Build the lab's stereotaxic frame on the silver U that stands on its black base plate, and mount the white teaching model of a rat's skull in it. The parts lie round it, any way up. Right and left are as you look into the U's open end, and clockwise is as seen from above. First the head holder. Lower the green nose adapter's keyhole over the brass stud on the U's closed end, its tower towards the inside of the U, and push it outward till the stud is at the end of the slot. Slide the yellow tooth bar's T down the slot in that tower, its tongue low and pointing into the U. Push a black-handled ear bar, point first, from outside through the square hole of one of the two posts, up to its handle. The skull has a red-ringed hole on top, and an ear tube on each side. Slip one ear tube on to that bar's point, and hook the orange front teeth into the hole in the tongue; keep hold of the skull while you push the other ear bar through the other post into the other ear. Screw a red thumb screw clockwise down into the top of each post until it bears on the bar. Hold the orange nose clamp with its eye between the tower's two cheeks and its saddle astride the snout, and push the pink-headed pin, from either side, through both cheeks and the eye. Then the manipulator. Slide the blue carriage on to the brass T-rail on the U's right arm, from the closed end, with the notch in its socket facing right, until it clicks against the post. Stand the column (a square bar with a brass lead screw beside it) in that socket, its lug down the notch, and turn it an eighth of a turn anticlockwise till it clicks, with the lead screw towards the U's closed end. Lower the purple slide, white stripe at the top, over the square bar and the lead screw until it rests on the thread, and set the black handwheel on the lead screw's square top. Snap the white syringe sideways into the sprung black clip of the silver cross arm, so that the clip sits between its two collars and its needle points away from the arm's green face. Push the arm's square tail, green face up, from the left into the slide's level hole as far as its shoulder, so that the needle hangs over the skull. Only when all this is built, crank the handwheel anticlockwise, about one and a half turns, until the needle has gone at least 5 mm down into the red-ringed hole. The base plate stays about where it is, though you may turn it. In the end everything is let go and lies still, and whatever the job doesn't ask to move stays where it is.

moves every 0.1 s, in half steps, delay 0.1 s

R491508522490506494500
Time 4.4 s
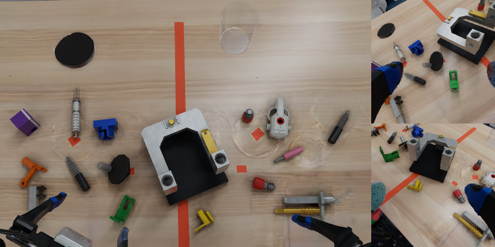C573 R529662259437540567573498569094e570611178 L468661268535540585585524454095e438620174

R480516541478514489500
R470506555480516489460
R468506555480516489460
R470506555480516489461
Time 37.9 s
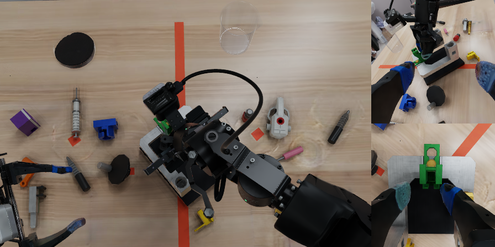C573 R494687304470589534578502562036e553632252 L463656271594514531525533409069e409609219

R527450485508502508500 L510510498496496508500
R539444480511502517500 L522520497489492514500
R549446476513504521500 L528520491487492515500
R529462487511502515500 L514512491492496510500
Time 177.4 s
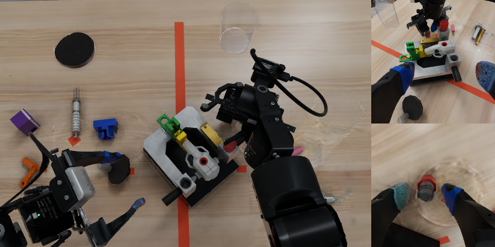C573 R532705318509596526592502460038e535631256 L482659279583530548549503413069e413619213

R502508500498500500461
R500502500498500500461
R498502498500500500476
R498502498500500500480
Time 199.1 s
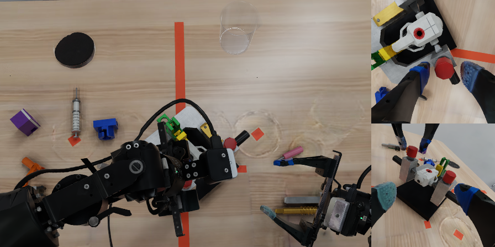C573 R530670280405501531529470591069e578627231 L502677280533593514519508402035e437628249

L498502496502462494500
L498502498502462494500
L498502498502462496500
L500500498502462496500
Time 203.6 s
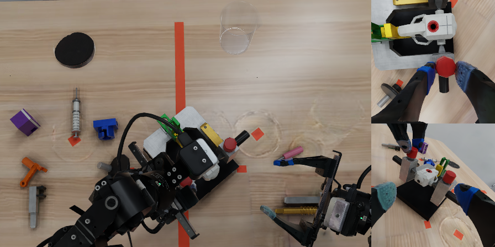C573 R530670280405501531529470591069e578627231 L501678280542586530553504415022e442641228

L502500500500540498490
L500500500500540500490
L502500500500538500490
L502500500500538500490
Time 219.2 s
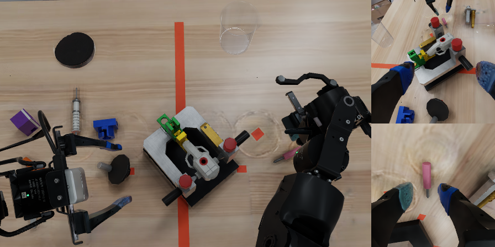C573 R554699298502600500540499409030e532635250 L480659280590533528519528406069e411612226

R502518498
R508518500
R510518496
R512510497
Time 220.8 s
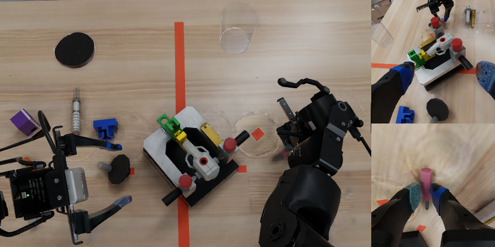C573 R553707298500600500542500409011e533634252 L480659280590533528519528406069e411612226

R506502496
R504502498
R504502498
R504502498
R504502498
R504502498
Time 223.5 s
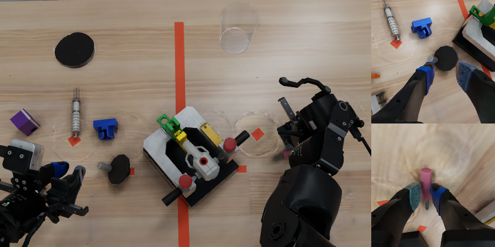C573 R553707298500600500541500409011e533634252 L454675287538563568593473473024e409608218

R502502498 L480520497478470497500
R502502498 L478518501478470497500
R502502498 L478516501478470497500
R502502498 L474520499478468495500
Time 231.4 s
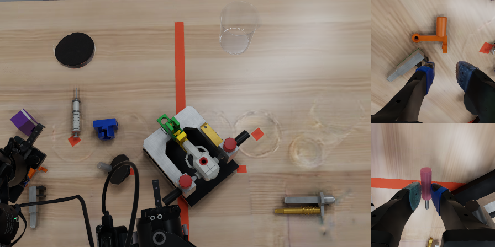C573 R488696262496600507486492599011e536645226 L429692289494598520556486582024e444643225

R462514498492482500490e484488551
R472510505496486498490
R478502503498492500490
R480502501498494502490
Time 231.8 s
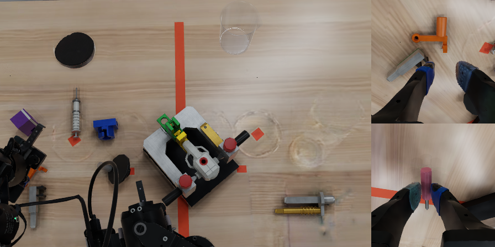C573 R483700261497600501477498597011e534643233 L429692289494598520556486582024e444643225

R484504501e498488534
R482504503500494502490e500486540
R492508510502494498490
R498512508500496496490
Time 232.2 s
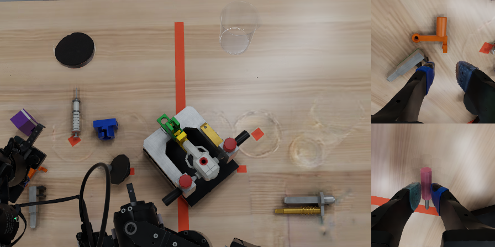C573 R480702260495600499474500596011e533642237 L429692289494598520556486582024e444643225

R490508502
R486498503e497486530
R484492503e499488530
R492492510
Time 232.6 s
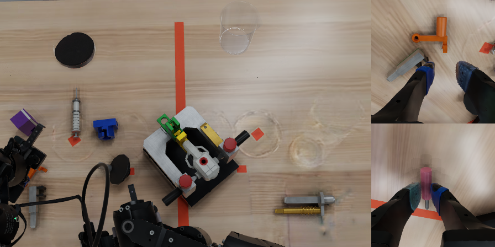C573 R480704259497600497473502596011e533641240 L429692289494598520556486582024e444643225

R498496506
R498494506
R498494506
R498496504
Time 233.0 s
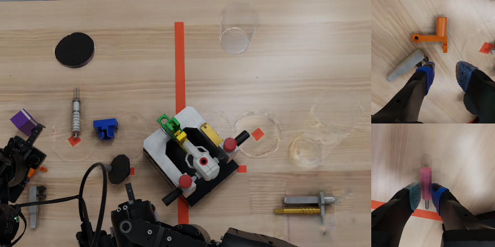C573 R479704260496600498473501596011e533640242 L429692289494598520556486582024e444643225

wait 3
R500504502
R502510504500500498490
R504510504
R504510502
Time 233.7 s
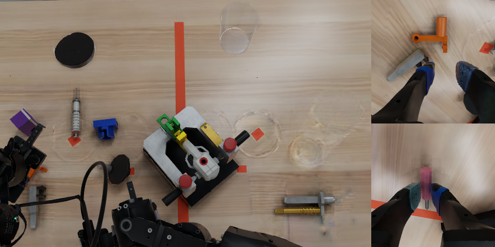C573 R481705261498600499473501596011e533640242 L429692289494598520556486582024e444643225

R496510500
R498512498
R496510498
R492504498
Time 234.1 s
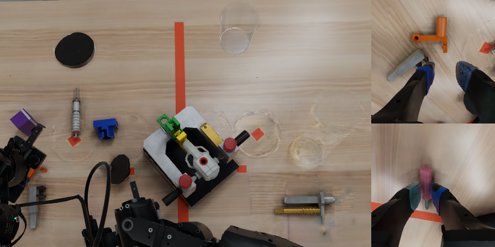C573 R481707261499600499473500596011e533640242 L429692289494598520556486582024e444643225

R494504496
R496504496
R498504496
R500500500
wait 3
R496500500500500500518
R494498500502500502518
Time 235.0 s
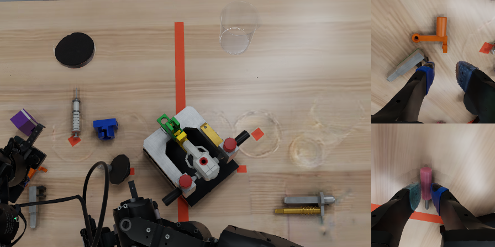C573 R481707262498600499473500596012e532640242 L429692289494598520556486582024e444643225

R498500500500500500514
hold
R502482498
R504466496
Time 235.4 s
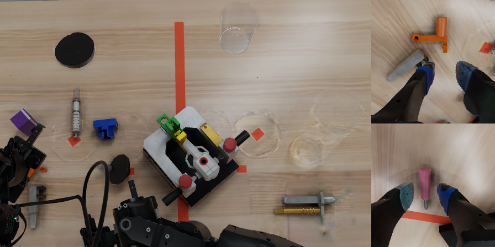C573 R481706262498600500473500596028e532640243 L429692289494598520556486582024e444643225

R500456500
R506458502e517490523
R504476502e513490523
R506492508
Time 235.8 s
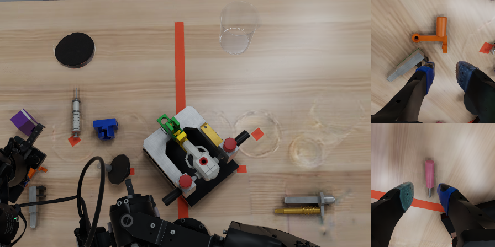C573 R480698261497600498473501596028e534639244 L429692289494598520556486582024e444643225

R508502502
R508502500
R508502500
R508502502
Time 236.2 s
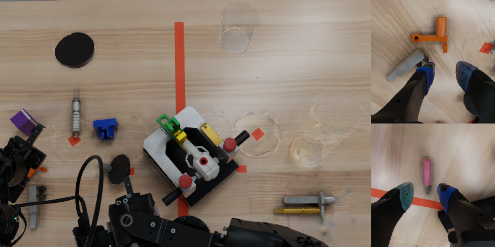C573 R480698262497600499472500596028e534638245 L429692289494598520556486582024e444643225

R504502500
hold
hold
L502514508502502502500
L501524512
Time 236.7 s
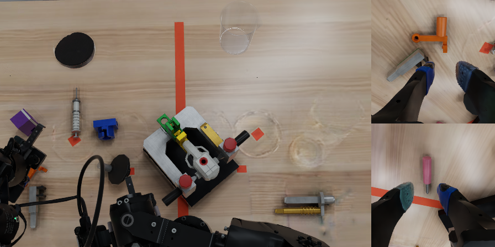C573 R480698262498600499472500596028e535638245 L429693289493598521556487582024e444643225

L504522508
L500516508e529504515
L500516508e531504515
L504518506
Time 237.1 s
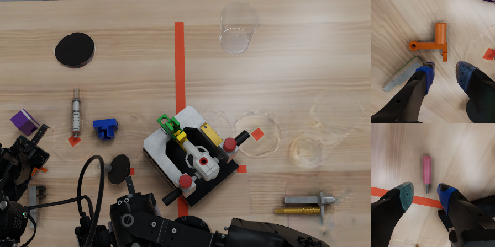C573 R480698262498600499473500596028e535638245 L429697290492598521557487581024e447643227

L500510502
L500508502
L500510504
L500514504e519500513
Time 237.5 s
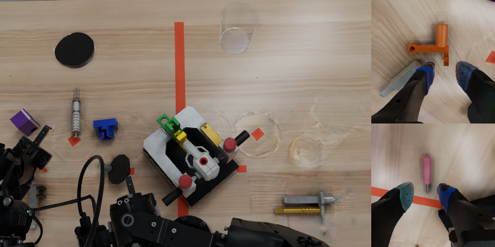C573 R480698262498600499473500596028e535638245 L429700290492598521557487581024e449644229

L500512506e521500513
L504508506500500500476
L500502504500500502476
L498500502502502500489
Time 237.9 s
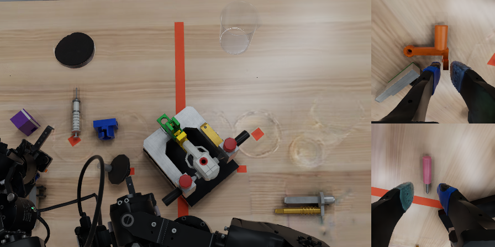C573 R480698262498600499473500596028e535638245 L430702291493598521557487581008e452644230

L498498502502500500495
L496498502500500502495
L498498502500500502495
hold
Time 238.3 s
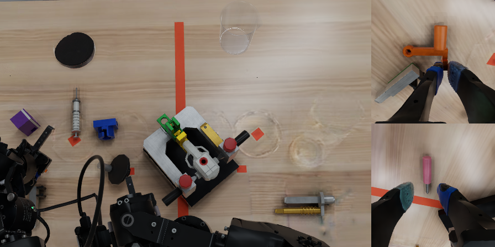C573 R480698262498600499473500596028e535638245 L430702291493598521558487581005e452644230

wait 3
R496490510494516506500
R493482520489528512500
R491474532489534514500
R488470534489532516500e513482531
R484466533489532518500e516478537
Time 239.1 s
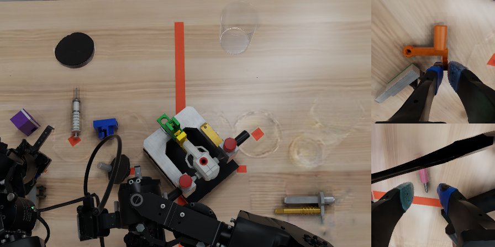C573 R479695265490599492490507599028e536638246 L430702291493598521557487581005e452644230

R490464540491530516500
R484462535489530518500
R482458537489530518500
R484454537489530518500e515478529 Le512500505
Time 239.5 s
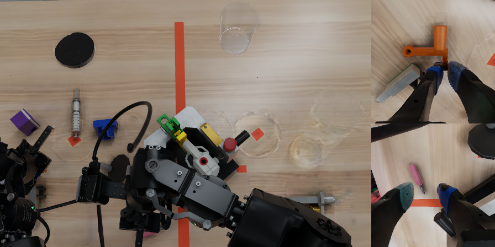C573 R477688271477597488511515598028e538635251 L430702291493598521557487581005e452644230

R484452539489530520500e519474533 Le512500505
R488450546491530518500 L516470503508506498495
R484446539489530520500 L518442499512512501495
R486440543489530522500 L524442497520518503495
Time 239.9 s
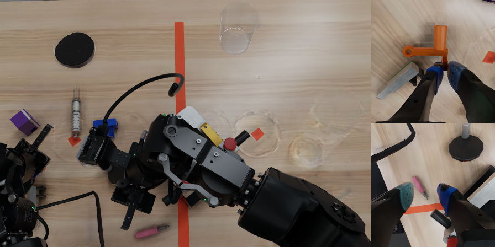C573 R474678278462591486529526592028e541631256 L430697292493597524559485579005e454644229

R486438543489528522500e519476523 L530456495524522505495
R488434544491526522500e521472525 L536466492524524505495
R492434546493526522500 L534466494526524505495
R493458526493516516500 L518480495516514505495e492502462
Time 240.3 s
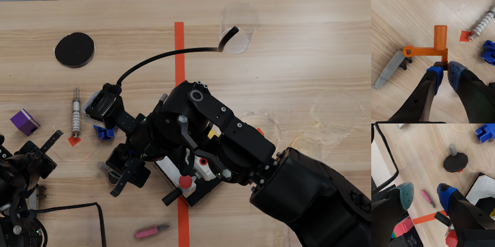C573 R472666286446584487542539582028e544627259 L437688292496591541571474565005e456646220

R493454526495514516500 L516482493514514505495e484500461
R493440532491518520500e509484512 L518474493518520507495
R497448530493516516500e509484512 L512478493516514507495
R497448530495516516500 L514478495516514505495
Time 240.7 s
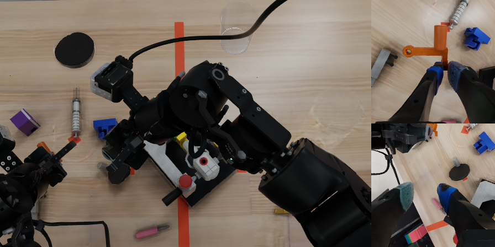C573 R471657291436576489546549574028e545626260 L442683291500585552579468553005e455646212

R495438530491518520500 L520474495520518505495e486494461
R497442530493516518500 L516476495516514505495e480492465
R499470516500508508500 L514476491518516509495
R500492504 L522466495524520507495
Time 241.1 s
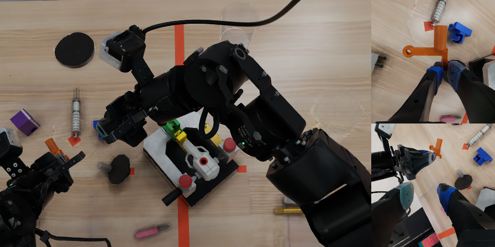C573 R470647296427568493547558567028e546624262 L447678291505578562584463539005e453645206

R498496500 L530464493526524507495
L530464493526524507495
L530464491526524507495e482484463
Re492506496 L528464493526524507495e478484465
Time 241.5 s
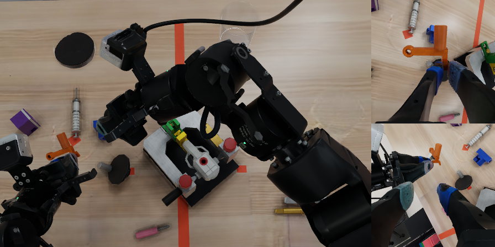C573 R470647296427568493548558566028e546624262 L454670290514566574590461518005e453643199

Re490506496 L528464493526524509495
R494498498 L530464493528524507495
R492498496 L516478495516514505495
R494500498 L510484494512512505495
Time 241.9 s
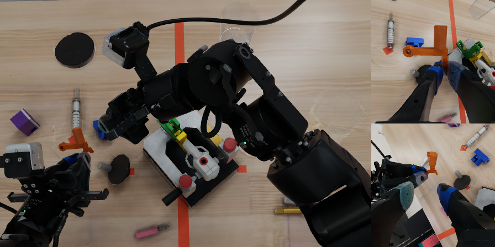C573 R471646297427568494548557566028e546625261 L461663289525552582593463495005e450641194

L514478497516514505495
L516478497518514507495
L508488496510508504495
L504490496508508504495
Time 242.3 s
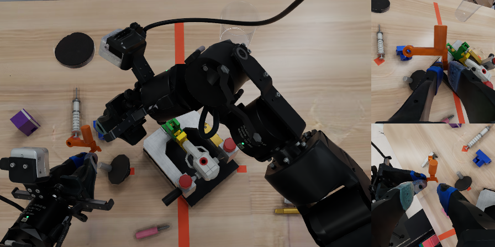C573 R470646297427568494548557567028e545625261 L465659289532544584592464484005e449640192

L504488498510508506495
L504488500510506506495
L506490498508506504495
L506490498508508504495
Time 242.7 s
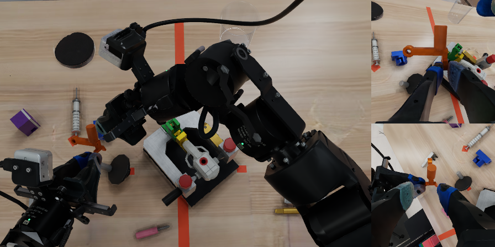C573 R470646297427568494548557567028e545625261 L467656288536540585591466477005e448639191

L504490498510508504495
L502492498508506504495
hold
L496500500
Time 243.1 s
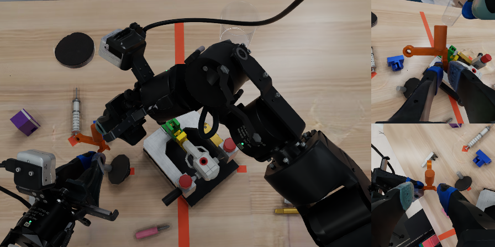C573 R470646297427568494548557567028e545625261 L469655288539536585590468472005e447639190

L494500500
L496500500
L494502500
L494502500
L496502500
hold
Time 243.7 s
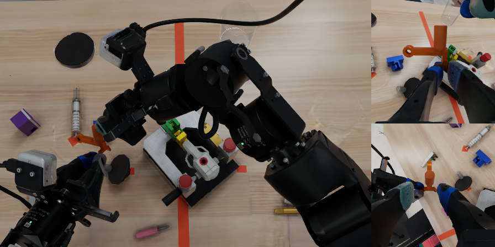C573 R470646297427568494548557567028e545625261 L469655288540536584590468471005e447639190

hold
hold
R494510500496498506500
R486520499492498510500
R490520500492500506500
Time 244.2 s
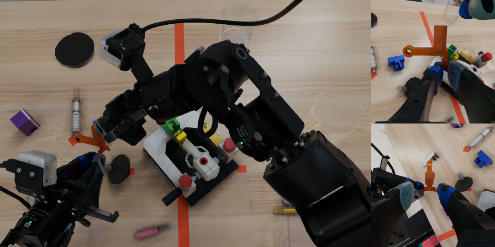C573 R469648296426567492546559567028e545625261 L469655288540536584591469471005e447638190

R490514500
R488512499502500500500
R486514497
R492512498
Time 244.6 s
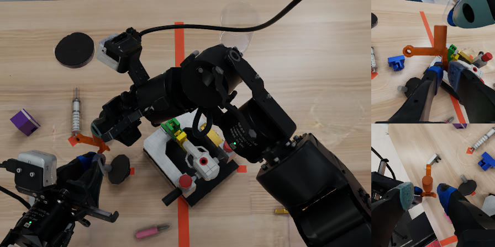C573 R467650296424565491544561566028e543626260 L469655288540536584591469471005e447638190

R492512498
R490512500
R488512497
R488512497
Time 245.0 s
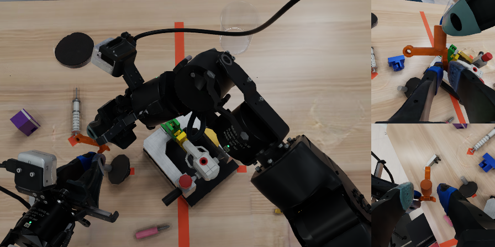C573 R465652296424565491544561566028e542627260 L469655288540536584591469471006e447638190

R494508500500500498471
R496504500500500498471
R500502502500500500485
R500502500500500500487
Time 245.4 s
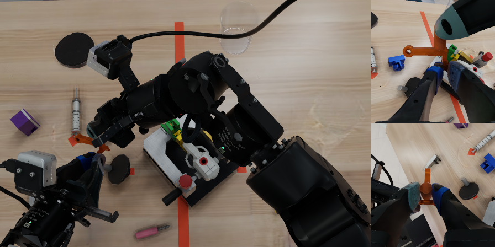C573 R464653296425565491545561566013e541627260 L469655288539536584591469471006e447638190

R500500500500502500487
R500500502500502500487
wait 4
L498500500500500500518
L498502500500498502518
L498502500500498502513
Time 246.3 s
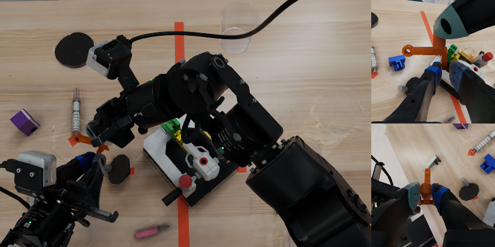C573 R464653296424565491545561565013e540627260 L469655288539536585591470471015e447638190

hold
L489492485
L481484473500498498500
L480482465
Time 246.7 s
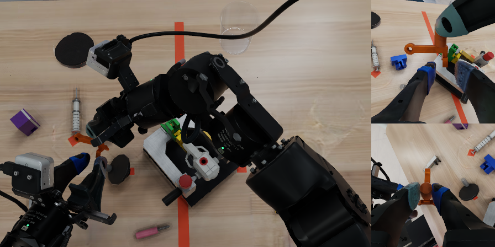C573 R464653296424565491545561565013e541627260 L467654286538536585591470472022e447637189

L480484463
R520510503512506499490 L491494468506512498500
R538518506524512497490 L501504472512524497500
R550526504528516495490 L501516474512526495540
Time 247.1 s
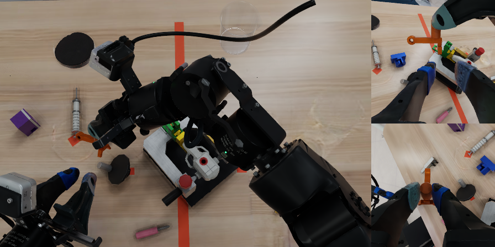C573 R466654297425566497547557567013e543628258 L466650280544531584589470465022e445633183

R548524502528516495490 L501516474512526495540
R546522502528514495490 L501516474510526494534e446474506
R548522502528514495490 L501516474512526495516e435472511
R548524502528516497490 L507518470510530494506
